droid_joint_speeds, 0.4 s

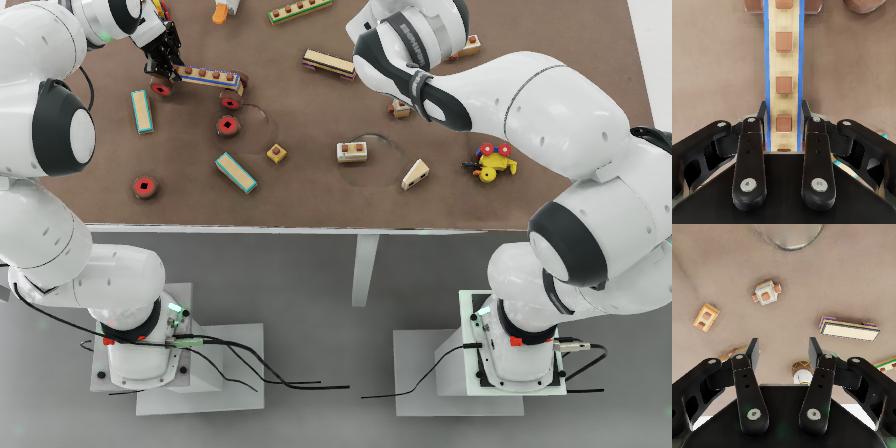R joints -7 -15 39 -127 1 126 -138, 458 -127 192, 22 -5 -97, 18 98 -1, 55. L joints -6 2 1 -127 -17 125 109, 518 344 65, -5 -24 -97, -98 18 1, 32. Camera -275 -21 1153, 36 0 -93, 1 -100 0

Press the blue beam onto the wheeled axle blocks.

[0.00, 0.00, 0.00, 0.00, 0.00, 0.00, 0.00, 0.36, 0.00, 0.02, 0.00, -0.02, -0.01, 0.03, 0.01, 1.00]
